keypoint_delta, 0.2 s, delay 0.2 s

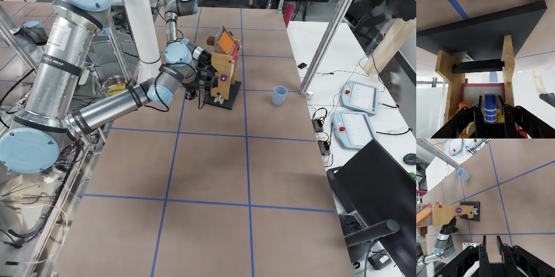R -54 664 727, 13 89 44, -25 45 -86, 29. L 102 854 1133, 83 27 -49, 51 0 86, 41. Camera 1008, 0 82 58, 100 0 0

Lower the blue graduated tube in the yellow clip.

R500500500499502496501498504 L502501499498500496503500504
